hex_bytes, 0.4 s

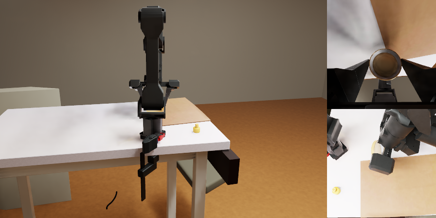R -35 386 1148, 0 92 -39, 100 0 -1, 73. Camera 447, 0 33 94, 100 0 0

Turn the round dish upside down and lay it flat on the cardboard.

7E68B182E87B6858EC2E0
